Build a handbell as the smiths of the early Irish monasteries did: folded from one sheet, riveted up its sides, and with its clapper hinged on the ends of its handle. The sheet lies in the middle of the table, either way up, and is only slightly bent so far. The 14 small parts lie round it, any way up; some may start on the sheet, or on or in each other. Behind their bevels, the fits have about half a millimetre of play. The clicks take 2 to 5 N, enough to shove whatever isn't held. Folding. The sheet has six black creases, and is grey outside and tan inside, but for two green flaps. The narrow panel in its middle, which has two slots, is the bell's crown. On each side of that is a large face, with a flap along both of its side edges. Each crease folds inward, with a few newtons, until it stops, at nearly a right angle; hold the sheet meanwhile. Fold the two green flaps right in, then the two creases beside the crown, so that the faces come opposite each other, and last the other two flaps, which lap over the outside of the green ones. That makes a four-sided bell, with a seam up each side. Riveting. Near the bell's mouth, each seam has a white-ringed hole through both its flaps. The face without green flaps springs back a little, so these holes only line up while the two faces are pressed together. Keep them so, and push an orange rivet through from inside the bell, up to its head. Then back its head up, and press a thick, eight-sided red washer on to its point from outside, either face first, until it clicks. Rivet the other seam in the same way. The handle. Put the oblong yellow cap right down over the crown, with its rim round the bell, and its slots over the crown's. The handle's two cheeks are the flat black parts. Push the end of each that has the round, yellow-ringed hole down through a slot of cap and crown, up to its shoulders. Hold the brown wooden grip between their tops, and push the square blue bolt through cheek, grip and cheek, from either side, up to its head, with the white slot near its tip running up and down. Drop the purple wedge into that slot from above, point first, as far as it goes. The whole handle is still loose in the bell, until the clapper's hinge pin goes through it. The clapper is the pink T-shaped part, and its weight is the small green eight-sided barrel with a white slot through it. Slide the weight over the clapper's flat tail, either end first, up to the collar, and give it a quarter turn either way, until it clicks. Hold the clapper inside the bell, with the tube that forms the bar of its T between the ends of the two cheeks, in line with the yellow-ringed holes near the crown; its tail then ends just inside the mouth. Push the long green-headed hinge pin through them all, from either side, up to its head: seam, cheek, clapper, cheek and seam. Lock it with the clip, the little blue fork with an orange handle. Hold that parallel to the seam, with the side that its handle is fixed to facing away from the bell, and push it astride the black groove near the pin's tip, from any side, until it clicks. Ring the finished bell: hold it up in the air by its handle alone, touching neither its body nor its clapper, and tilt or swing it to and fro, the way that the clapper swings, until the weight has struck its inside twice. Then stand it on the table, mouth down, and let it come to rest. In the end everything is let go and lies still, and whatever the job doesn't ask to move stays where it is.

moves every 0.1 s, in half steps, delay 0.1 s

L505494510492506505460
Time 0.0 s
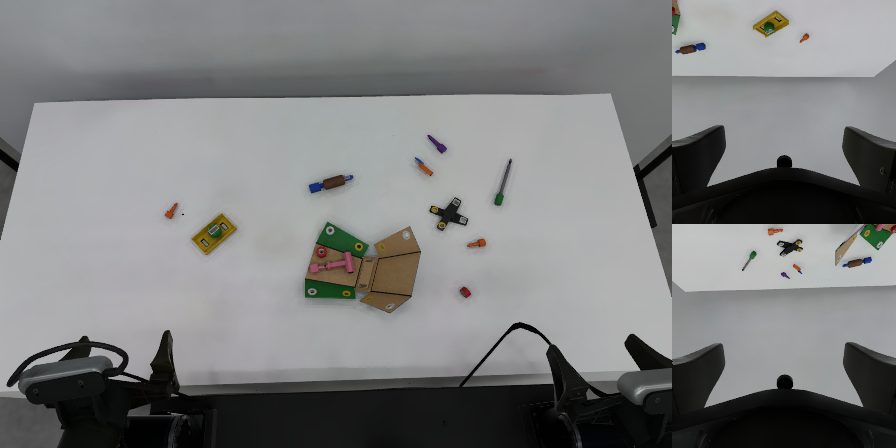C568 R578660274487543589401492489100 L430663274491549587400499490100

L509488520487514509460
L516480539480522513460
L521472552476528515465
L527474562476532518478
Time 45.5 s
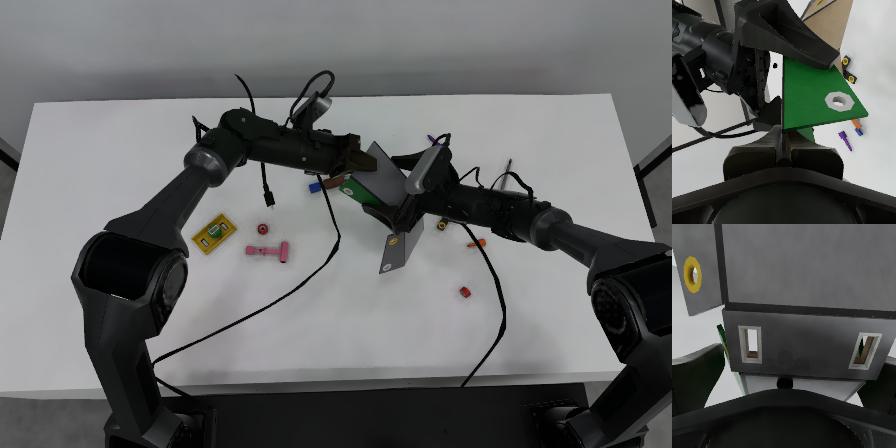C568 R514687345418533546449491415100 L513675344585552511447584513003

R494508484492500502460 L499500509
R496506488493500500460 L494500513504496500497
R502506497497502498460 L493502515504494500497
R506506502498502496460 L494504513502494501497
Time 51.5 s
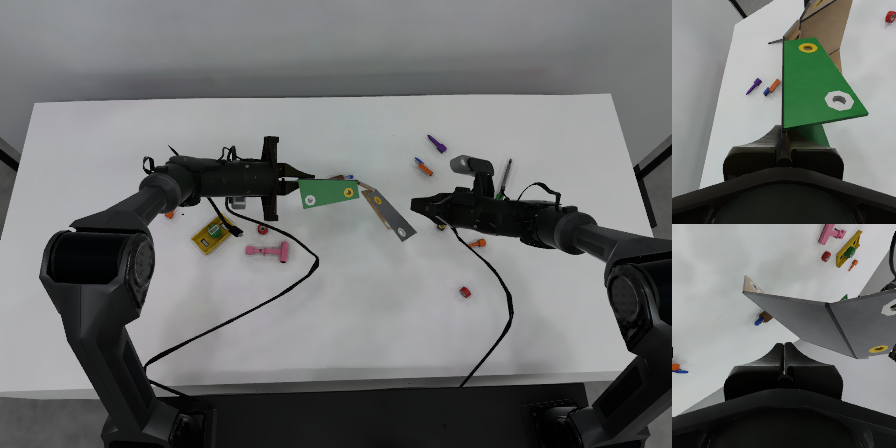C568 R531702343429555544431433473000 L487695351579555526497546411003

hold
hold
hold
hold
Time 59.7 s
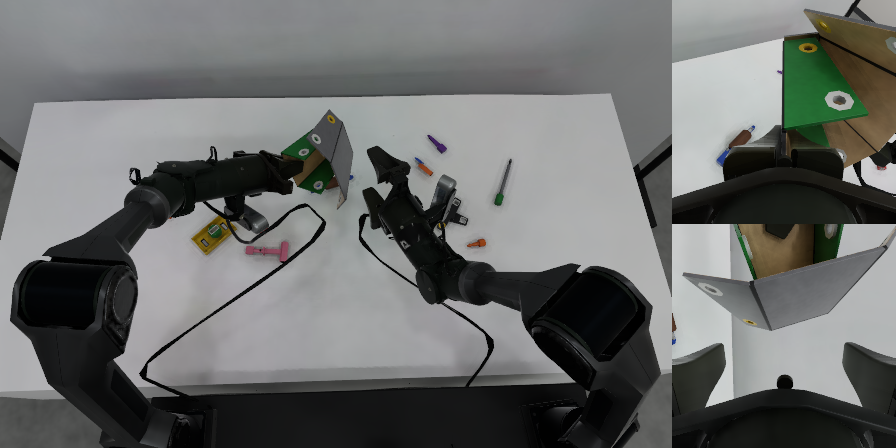C568 R512685351460520589504403523098 L481686355573555542567460437003

R494504506
R497506505
R497506505
R497504505
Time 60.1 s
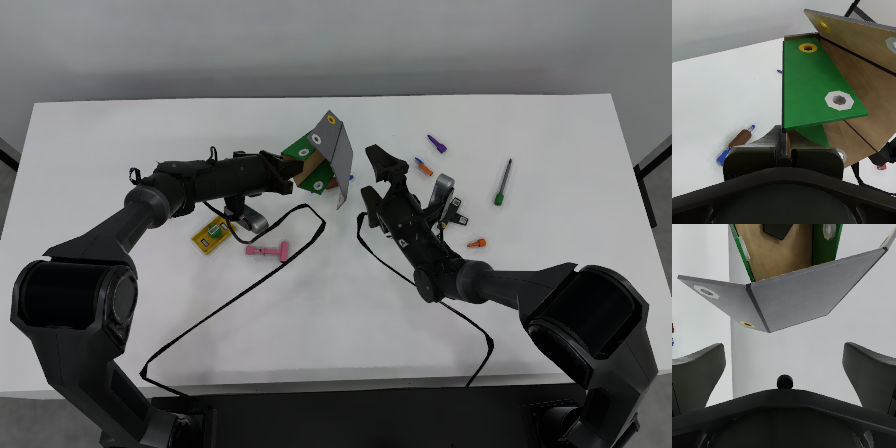C568 R512685352460519589505403523098 L481686354573555542567459437003

R498504503
hold
hold
hold
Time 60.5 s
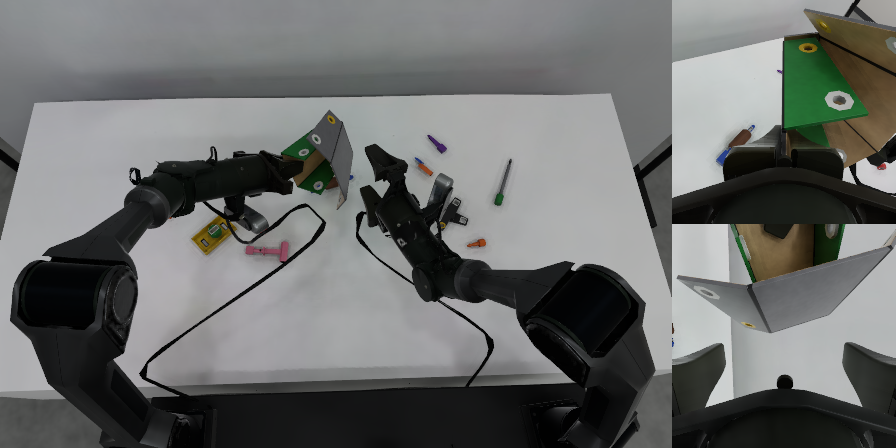C568 R511686352460520590505403523098 L481686354573555542567459437003

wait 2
R476506504499500502500
R451512506500500504500
R438512508500502507500
R437508509500502507500
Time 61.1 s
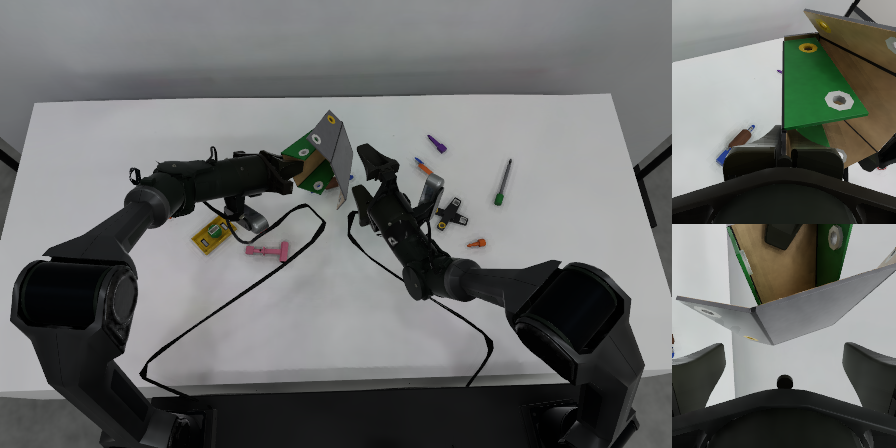C568 R506687353460519590507403524098 L481686354573555542567459437003

R451486514500502507500
R463466517502502508500
R466452516502500501500
R465442518502498494500 L502502497
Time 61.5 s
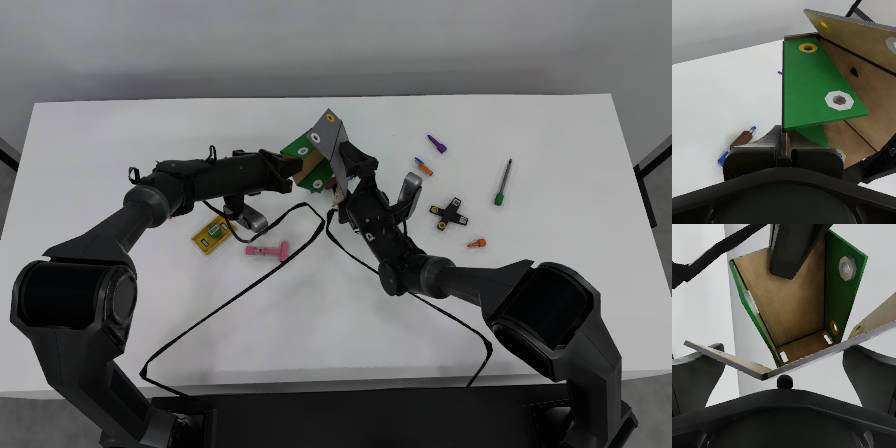C568 R499688355461520590511404526099 L481685355572554543567459438003

R466446512503494485500 L507506493
R469446508504492483500 L512506489501506503497
R469446504505490482500 L516508486502510504497
R465450499506488480500 L516508486502510504497
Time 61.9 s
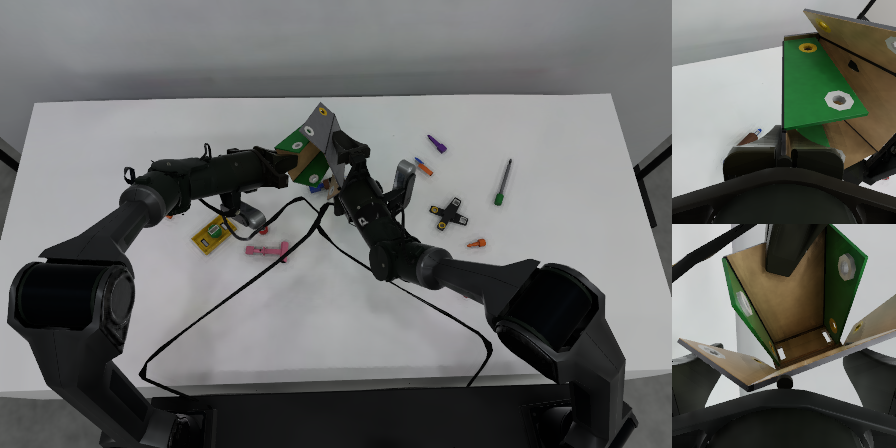C568 R497686359464527589505405530099 L479685357571554545569458441003

R463456495505486477500 L517506485502510501497
R459462490505484477500 L517506485500510500497
R455466488505482477500 L520504484500510500497
R453470484503480476500 L521504482498510499497
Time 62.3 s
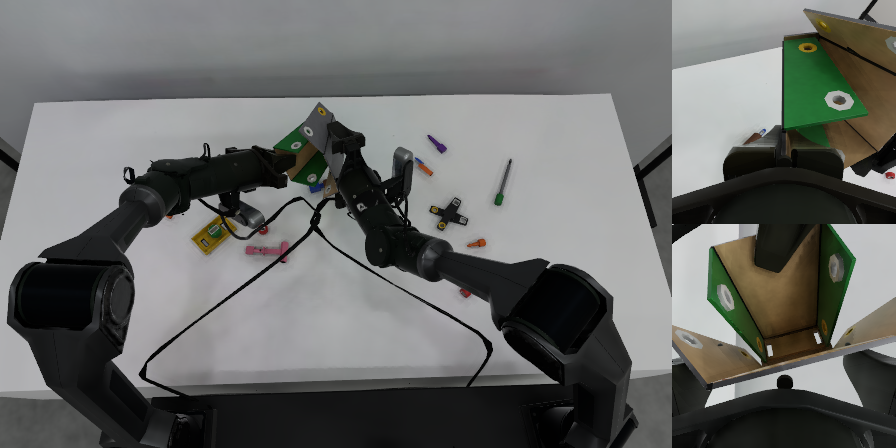C568 R497683361467532589496406533099 L478685357570555546570460441003

R450474482503480476500 L521504482498510499497
R449476479503480476500 L524502482499510497497
R453478477504480483500 L524502482499510497497
R454478475505480489500 L524500482499512497497
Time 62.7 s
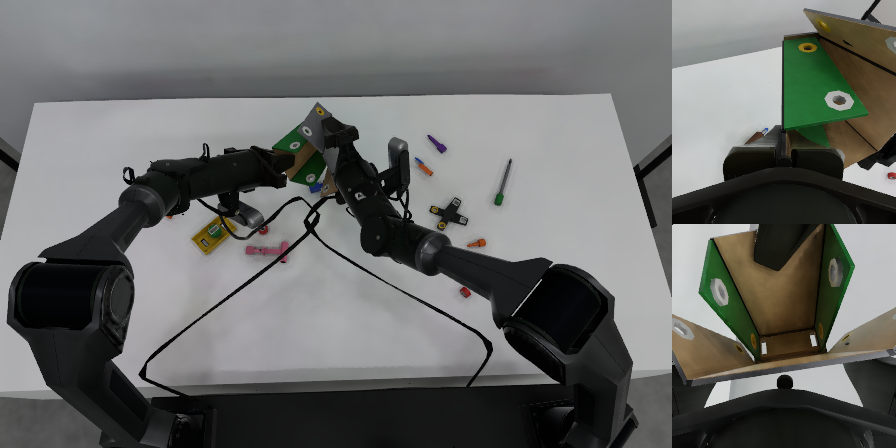C568 R496682362469536588486407534099 L477686357569555546571460442003

R455488471504482491500 L524500482499512497497
R456494472502482489500 L522500484499510497497
R457498470503480488500 L522500484499510497497
R456500469502480489500 L522498484499510497497
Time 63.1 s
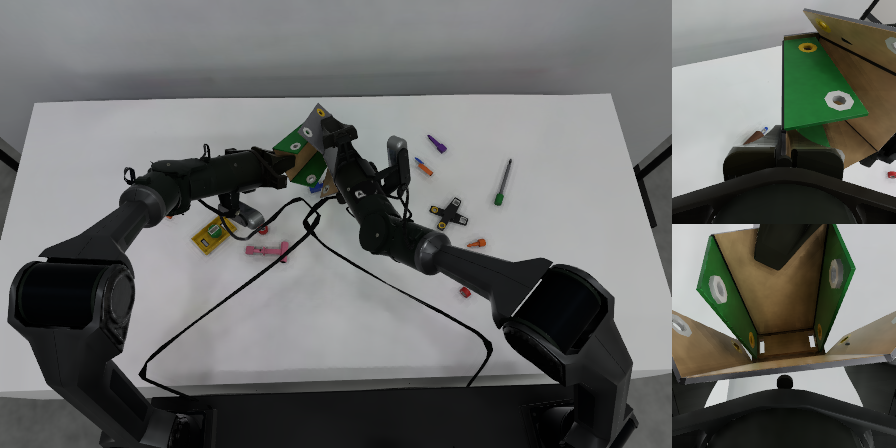C568 R496682362469537588484407534099 L477686357569555546571460441003

R457504467500480488500 L522496484499510497497
R458510466501480487500 L522496484499510497497
R458514466501480484500 L521496485499510497497
R458512466500480486500 L521496485499510497497
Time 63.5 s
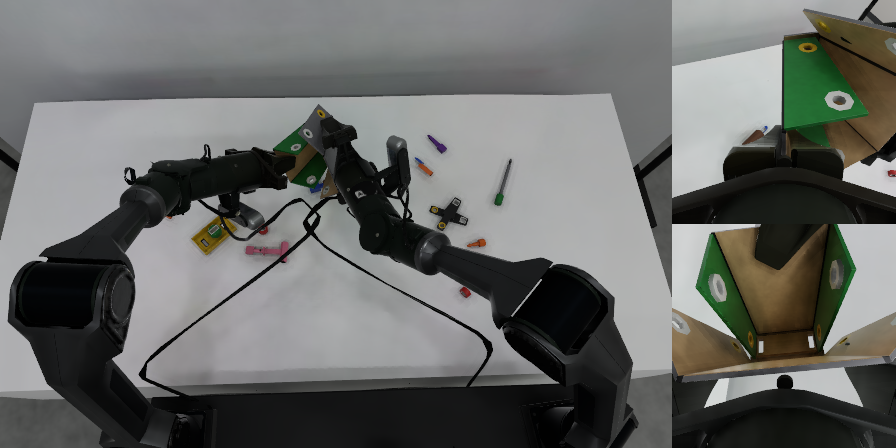C568 R496683362470538588482407534099 L477686357569556546571460441003

R458510466500480488500 L521494485500508496497
R457510467499480490500 L520492487500508496497
R457508467501480491500 L519492489500508496497
R457508467501480491500 L519492489500508496497
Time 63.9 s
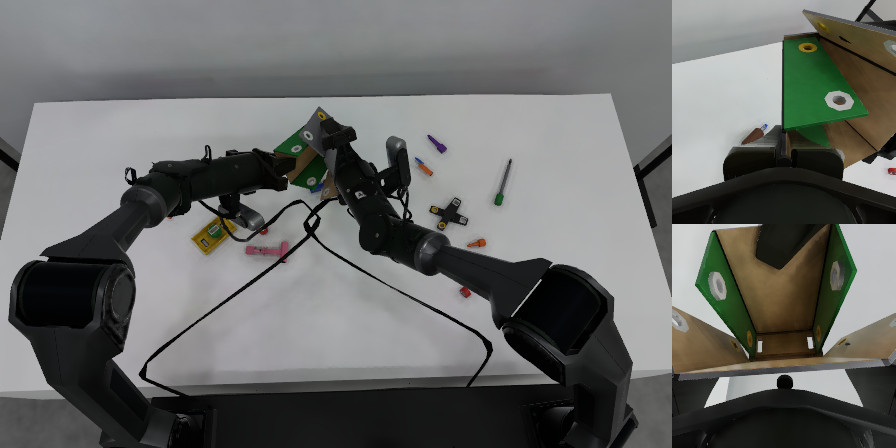C568 R496683362470538587481408534099 L478687357569556545570461441003

R457508467501480491500 L519492489500508496497
R457508467499480490500 L519490489500508496497
R457508467499480490500 L519490489500508496497
R457506467501480491500 L519490489500508496497
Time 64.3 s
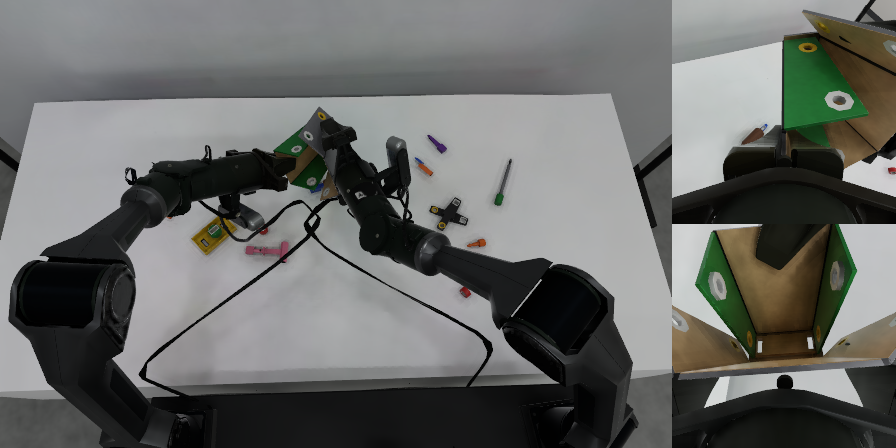C568 R496683362470538587481408534099 L478687357569556545570461441003

R457508467501480491500 L519490489500508496497
R457508467499482490500 L519490489500508496497
R456506469499482490500 L519490489500508496497
R456506469500480488500 L519490489500508496497
R456506469501480491500 L518490490500506496497
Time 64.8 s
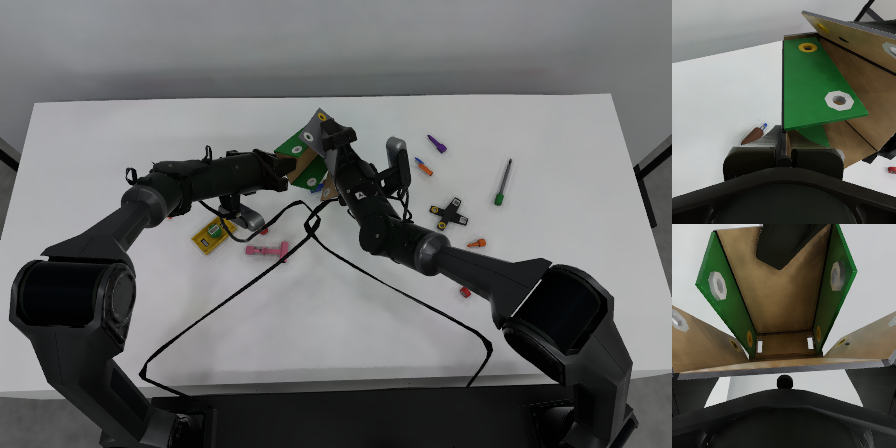C568 R497684362470539587480408534099 L478687356569557545570461441003

R500500500500500500500 L518488490500506496497
L518488490500506496497
R493502496 L518488490500506496497
R492502495 L518488490500506496497
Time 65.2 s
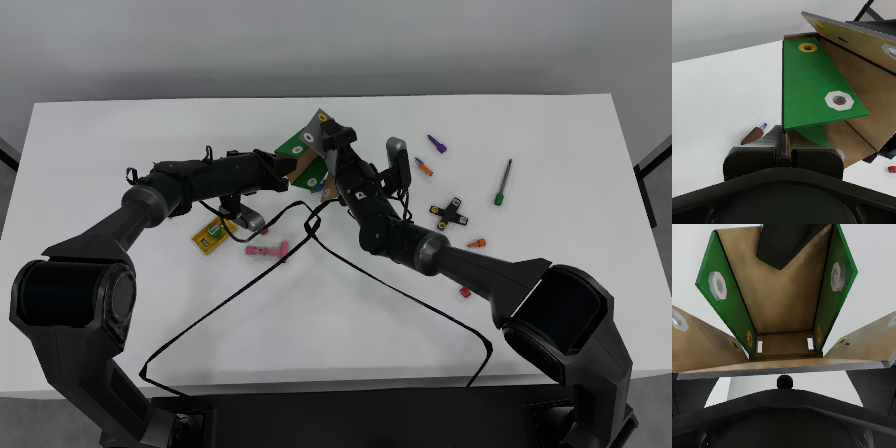C568 R497684362470539587480408534100 L478687356569557545570461440003

R492502495 L518488490500506496497
R492502495 L518488490500506496497
R492502495 L518488490500506496497
R492502495 L518488490500506496497
R492502495 L516488489500506496497
R492502495 L517486492503506495497
R492502495 L517486492503506495497
R492502495 L517486492503506495497
R492502495 L517486492503506495497
R490502494 L515486491503506495497
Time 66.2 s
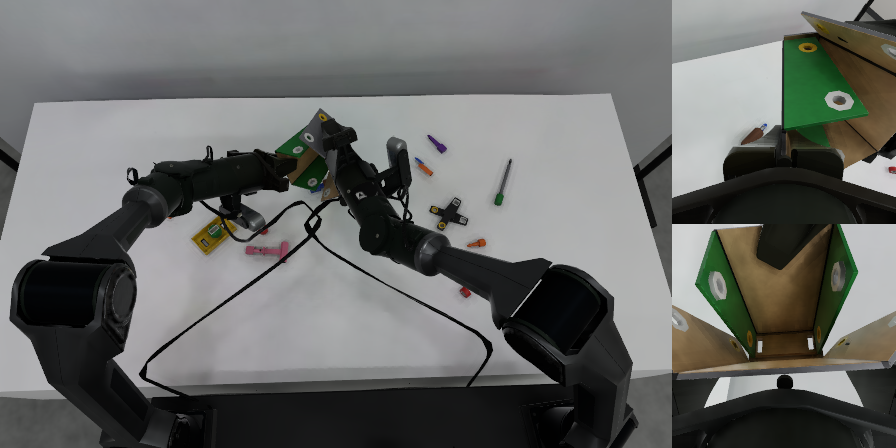C568 R497684362471539587480408534100 L478687356569556545570461440003

R490502494 L515486491503506495497
R490502494 L515486491503506495497
R492502495 L515486491503506495497
R501492469 L515486491503506495497
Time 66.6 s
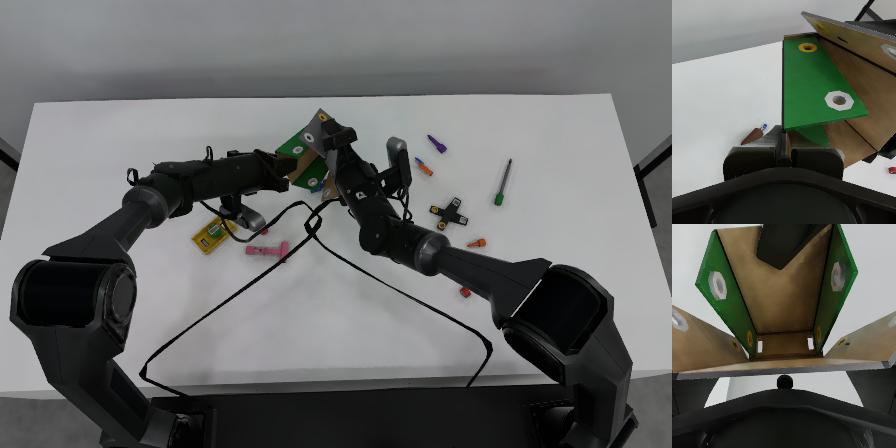C568 R497684362471539587480408534100 L478687356569556545570461440003

R513480447 L515486491502506497497
R518474428 L513486494502506497497
R513470420500494500500 L498490503
R522474436505496503500 L482494513502492501497
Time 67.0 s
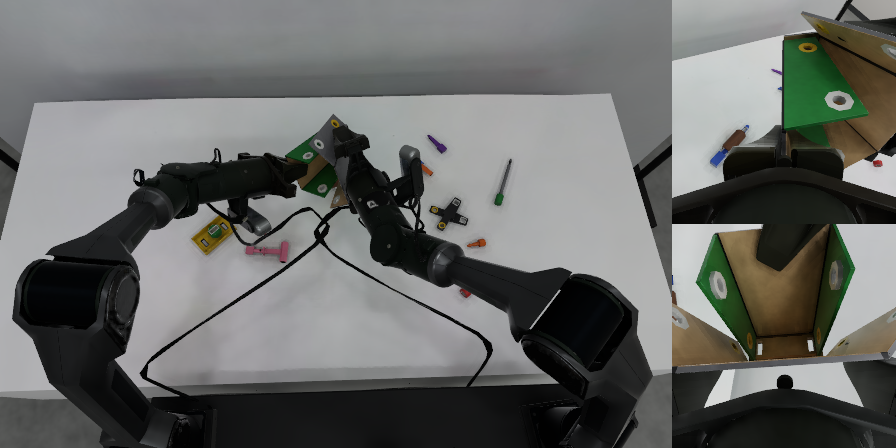C568 R503682356473539588481408535100 L484686353575554539563460434003

R535482453511498505500 L470500524499484502497
R547496485516500512500 L464504529496480502497
R559506512520502517500 L466506528496482502497
R556504524520504517500 L474502522497486501497
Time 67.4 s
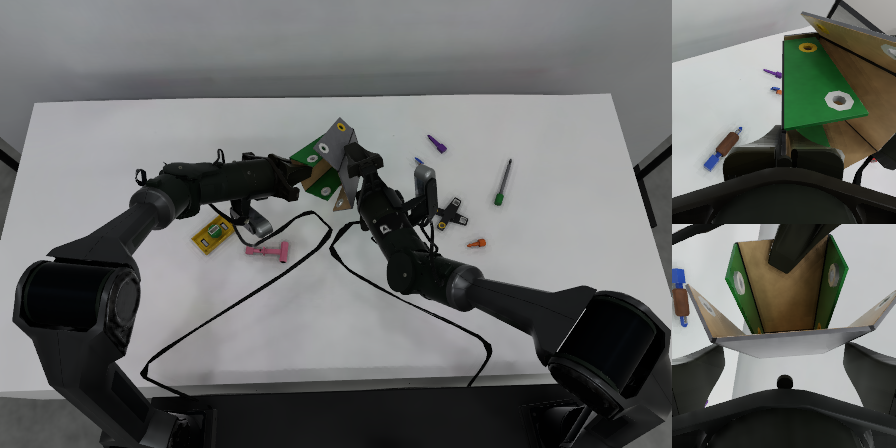C568 R507681349470535589484406531100 L485685352575554539563461433003

R543512518515496524500 L483500515500492500497
R529520507511490531500 L492498509
R519520500507488526500 L498498503
R501514498504490517500
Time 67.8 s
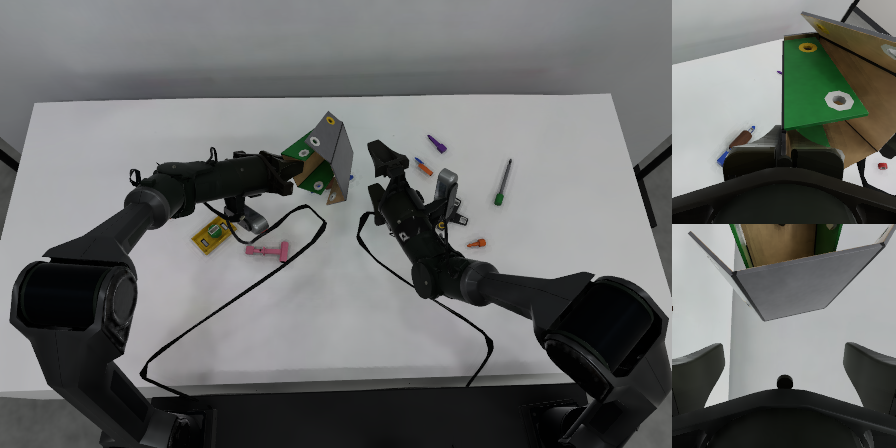C568 R514683352465524591497403525100 L481686354572554542567461437003

R491506499503494509500
R488504500503496507500
R487502501501496506500
R484500502503496507500
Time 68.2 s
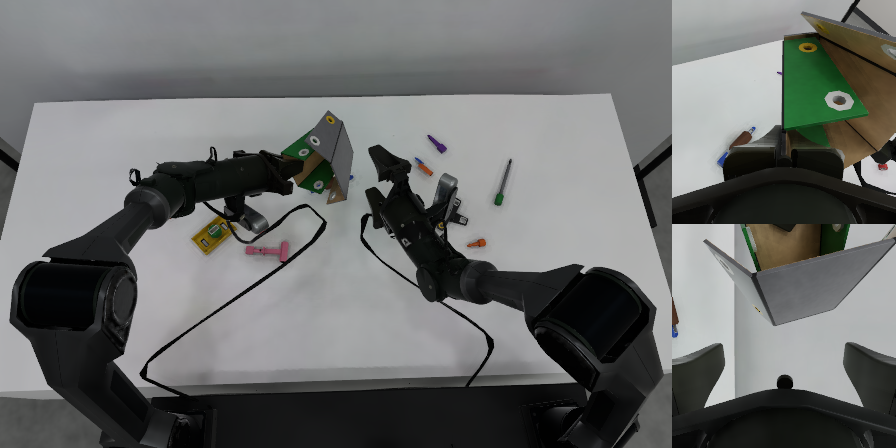C568 R513686352461522589502403525100 L481685354572554542567461437003

R483498501503496507500
R482498498504496505500
R487496499504496505500
R491492499
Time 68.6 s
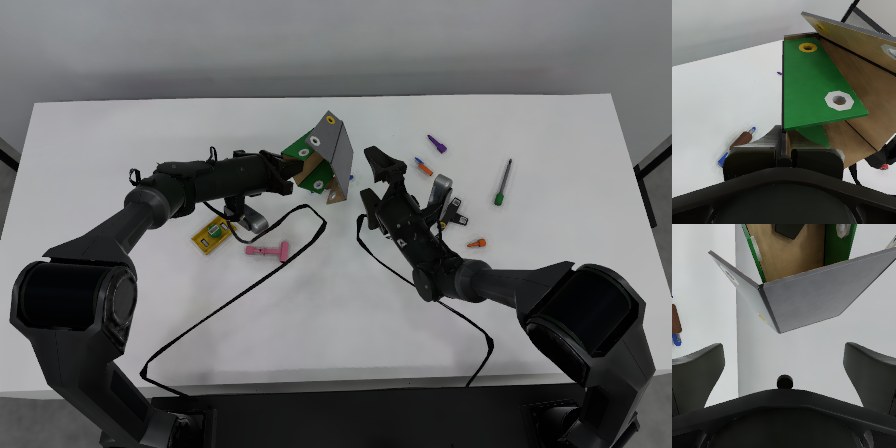C568 R511687352460522589504403525100 L481685355572554542566461436003

R496492500
R497490501
R497490501
R497492501
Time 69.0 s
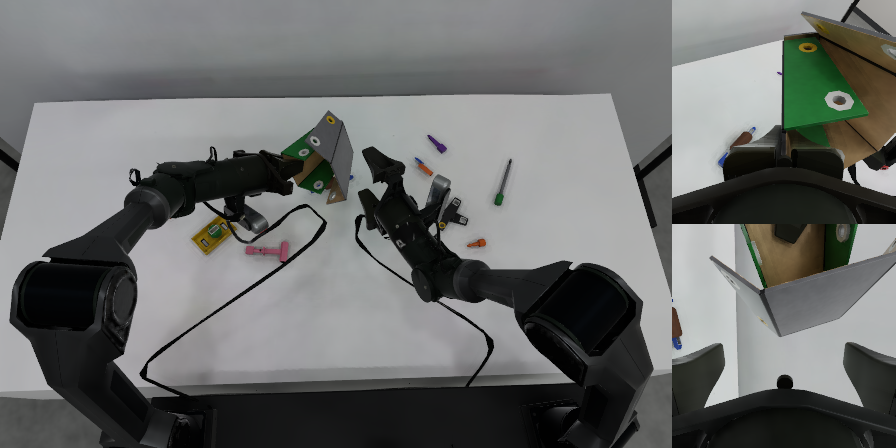C568 R510687352459521589504403525100 L481685355572554542566461436003

R499492502
R500496500
hold
hold
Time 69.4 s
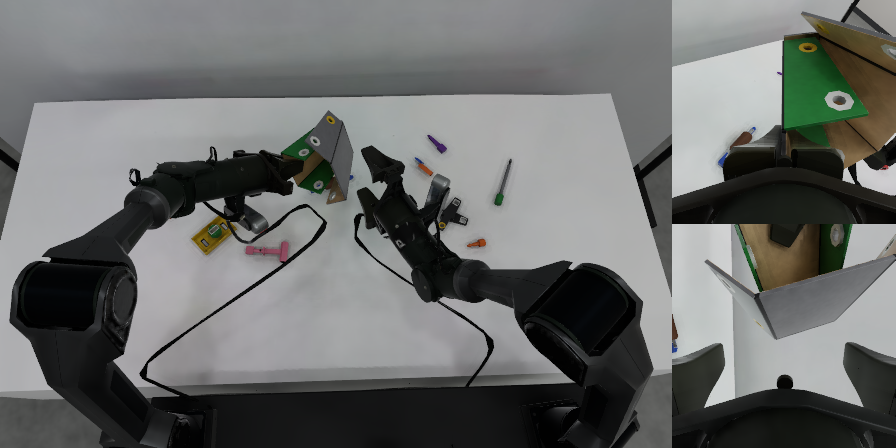C568 R510686352458520589505403524100 L481685354573554542566461436003

hold
hold
R475506505499504502500
R449512513501506506500
R438502515502506508500
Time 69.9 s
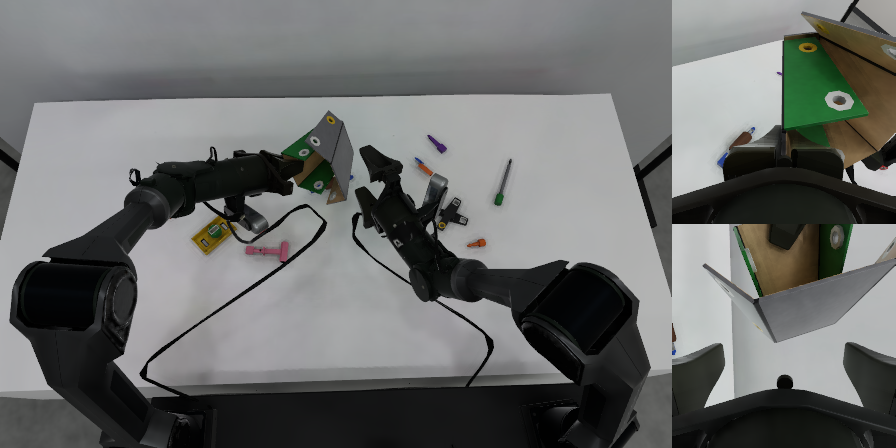C568 R508687352458519589506403523100 L481685354573554542566461436003

R444492516502508508500
R457472520502506504500
R464460519
R470466517495500490500
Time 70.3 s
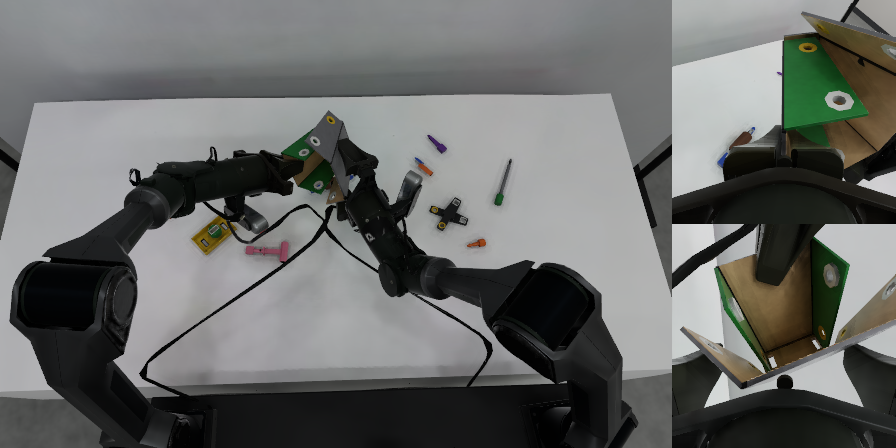C568 R498684356461516591511403522100 L481685355572554543567461437003

R471462512495496482500 L505502496
R471464508495494478500 L510504492
R470464502498492477500 L514504490
R468468498498490477500 L515504488499506502497
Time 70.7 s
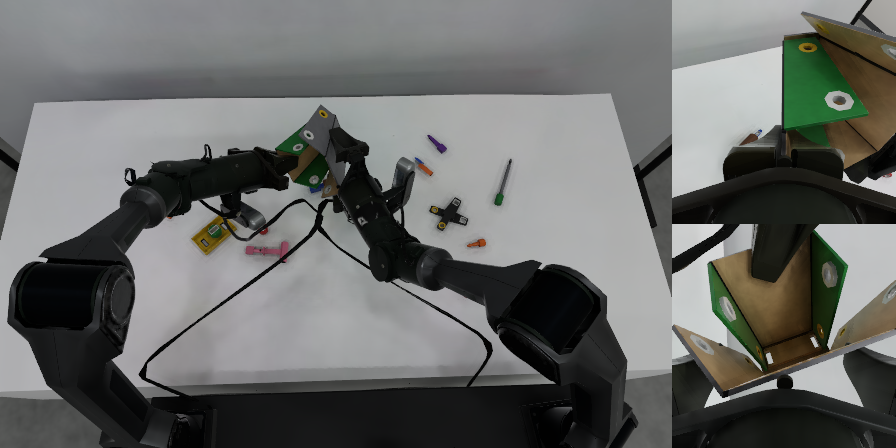C568 R497683359464523590504404526100 L479685357571554545569460440003

R466472494499488476500 L518502487502508501497
R462474492500486474500 L519502486502510501497
R459474490500484474500 L520500484502512501497
R460480488498484477500 L516500486498508499497
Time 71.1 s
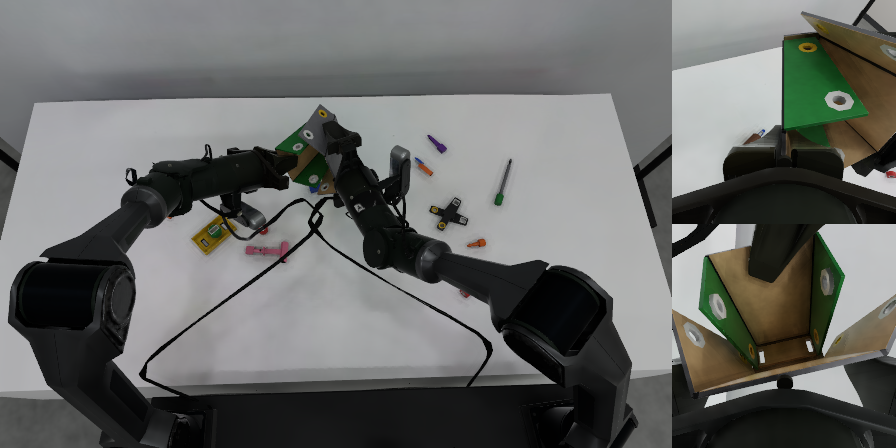C568 R496681360466530589493405529099 L479685357570554546570461440003

R459486486498484477500 L514500490499506497497
R460486484499484483500 L515498488501506498497
R461486482499484490500 L515500488503508499497
R465494480500486493500 L512500489500508500497
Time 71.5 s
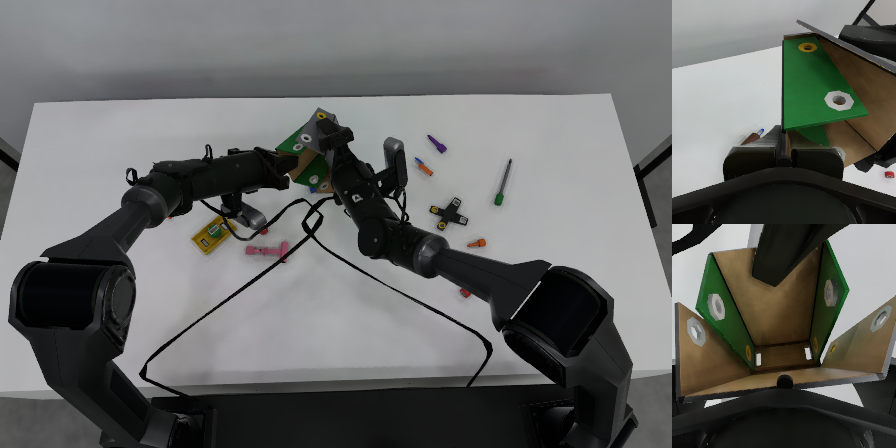C568 R494681361467535588482407531100 L479685357570554545569461440003

R468498479499488494500 L508498491
R472500480499488494500 L507498493
R472502480499488494500 L506498494
R474506481499490494500 L508496495
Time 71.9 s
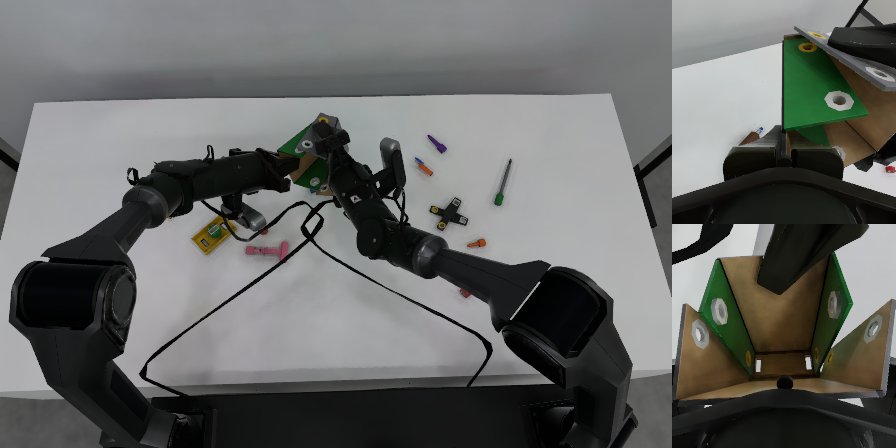C568 R493682360466537587479407531100 L479686356571555544569462438003

R477512480498490492500 L508496495
R477516480498490492500 L507496497
R479514482497490493500 L507496497
R479512484496492495500 L504494498
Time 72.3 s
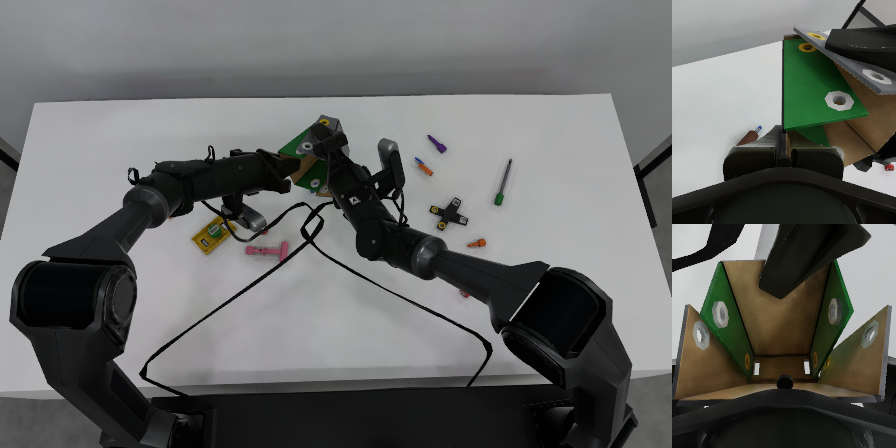C568 R493683359466537587476408530100 L480686356571555544568462438003

R479510484496492495500 L504494498
R481510485498492496500 L503494499
R480510487498492496500 L503492499
R480508487497492498500 L502494501
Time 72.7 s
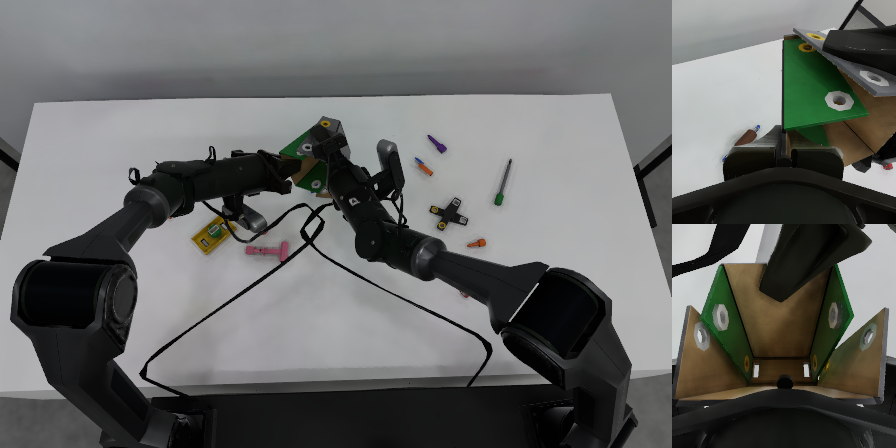C568 R493683359466537586475408530100 L480686355571555543568461437003

R481508488497492498500 L502494501
R483508489497492498500 L501494503
R483508489497492498500 L499494502
R483508489497494498500 L499494502
R487506491498494499500 L499494502
R488506492 L498494503
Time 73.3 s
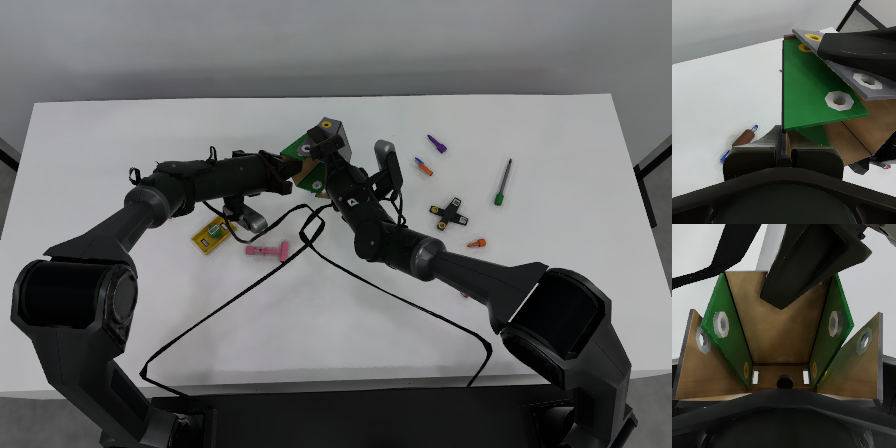C568 R492683358465538586474408530100 L481686355572555542567461437003

R494506494 L498496503
R496504495 L497496505
R498504499 L497496505
R500504500 L495496504
